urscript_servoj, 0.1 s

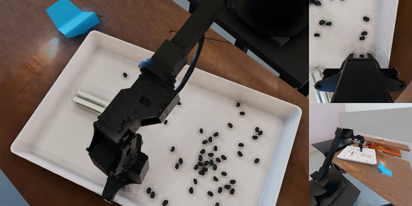R joints 9 46 -30 1 75 -104, 452 72 15, 0 1 -100, 92 38 0, 25. Camera 516 209 533, -31 -35 -89, -74 67 0
servoj([0.1500, 0.7977, -0.5251, 0.0156, 1.3013, -1.8215])
rq_move(142)

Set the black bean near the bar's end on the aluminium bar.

servoj([0.1636, 0.8084, -0.5354, 0.0114, 1.3108, -1.8185])
